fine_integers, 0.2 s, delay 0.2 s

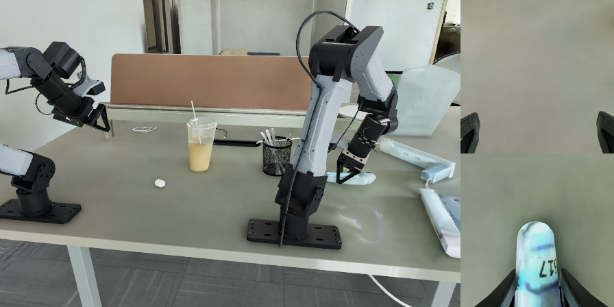R 263 -453 23, 11 32 -94, 93 -36 -1, 34. L 198 248 168, 58 -18 -79, -30 -96 0, 97. Camera -596 -260 454, 91 14 -40, 15 -99 0
26339,-45308,2293,-23997,-16533,-4106,3352,19780,24806,16779,28556,-4336,9734,9746

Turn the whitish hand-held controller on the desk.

26357,-45264,2299,-23981,-16529,-4144,5388,19782,24805,16792,28550,-4347,9751,9818
